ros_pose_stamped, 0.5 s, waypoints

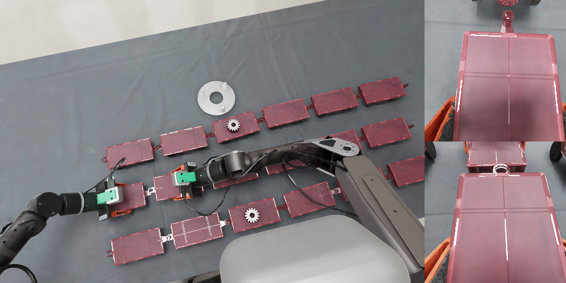R 358 162 44, 5 84 -54, 100 -7 -1, 75. L 362 332 32, -3 -64 -77, -100 2 2, 75. Camera 214 82 923, 28 -8 -96, -26 -97 0
right_pose: {position: {x: 0.3582, y: 0.1616, z: 0.0442}, orientation: {x: -0.643, y: -0.597, z: -0.347, w: 0.332}}
right_gripper: {position: 0.0748}
left_pose: {position: {x: 0.3625, y: 0.3318, z: 0.0321}, orientation: {x: 0.659, y: -0.670, z: 0.234, w: 0.251}}
left_gripper: {position: 0.0747}

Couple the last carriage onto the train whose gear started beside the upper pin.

right_pose: {position: {x: 0.3575, y: 0.1634, z: 0.0469}, orientation: {x: -0.640, y: -0.597, z: -0.349, w: 0.334}}
right_gripper: {position: 0.0616}
left_pose: {position: {x: 0.3659, y: 0.3322, z: 0.0346}, orientation: {x: 0.658, y: -0.671, z: 0.238, w: 0.247}}
left_gripper: {position: 0.0608}
